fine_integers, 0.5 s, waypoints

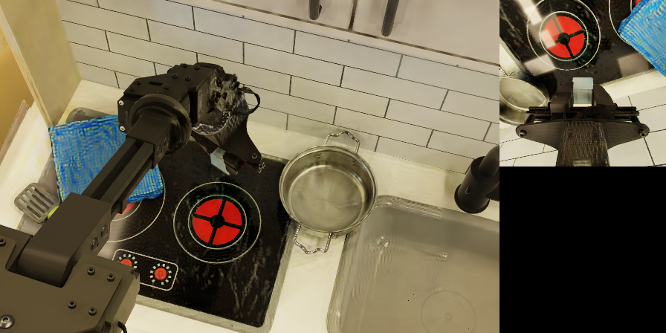R 369 -26 55, 19 -10 -98, 36 93 -2, 24. Camera -8 -163 795, 44 13 -89, 28 -96 0
36899,-2609,5549,5383,28804,-931,2362

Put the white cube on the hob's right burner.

32144,-3074,4288,5397,28604,-887,0
